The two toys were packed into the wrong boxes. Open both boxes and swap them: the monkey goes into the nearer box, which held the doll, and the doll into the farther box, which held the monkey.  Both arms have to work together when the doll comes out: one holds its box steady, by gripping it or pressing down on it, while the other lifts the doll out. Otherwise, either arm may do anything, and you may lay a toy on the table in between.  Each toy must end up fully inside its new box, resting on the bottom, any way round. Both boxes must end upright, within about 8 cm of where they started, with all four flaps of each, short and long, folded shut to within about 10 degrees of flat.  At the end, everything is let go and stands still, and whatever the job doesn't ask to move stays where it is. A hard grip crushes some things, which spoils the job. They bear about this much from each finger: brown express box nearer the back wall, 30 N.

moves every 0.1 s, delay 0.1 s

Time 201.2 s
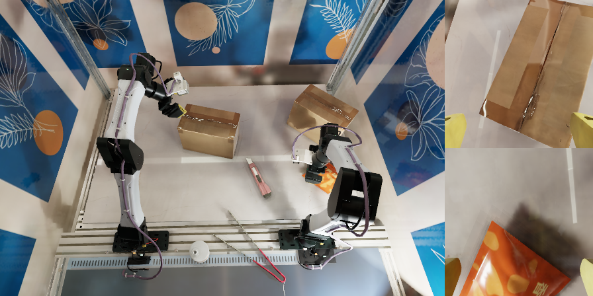C560 R586735362496599512525489596091 L462685407565574516513510401077

R507522515504502493500
R508509526506502493500
R507501530506502494500
R507499531504503494500
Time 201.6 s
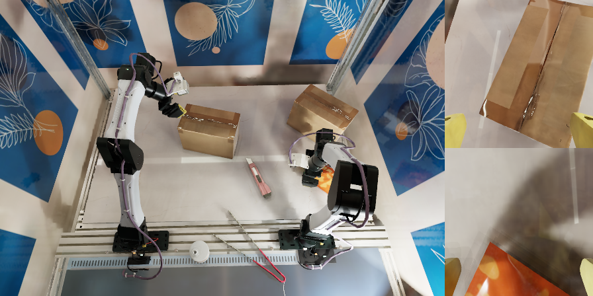C560 R586742363497599512525490596091 L462685407565574516513510401077

R506497530503503494500
R505497528502503495500
R505498524501502495500
R505498521499502495500
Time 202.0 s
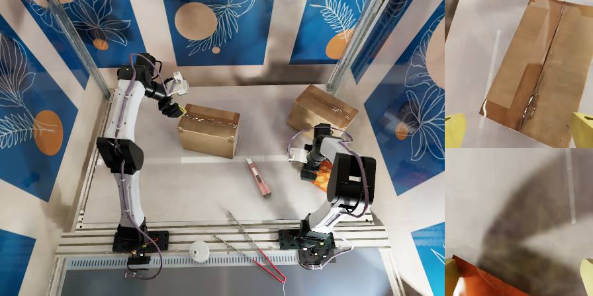C560 R586743370497599513525488596091 L462685407565574516513510401077

R503483511500502495500
R502468500501503495500
R501454493501503497500
R502441493502504499500
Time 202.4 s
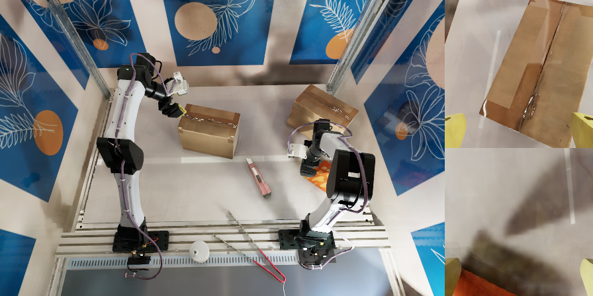C560 R585739372497599513525488596091 L462685407565574516513510401077

R504434498502505500500
R504433496501505501500
R502435494498505502500
R502436491497505503500
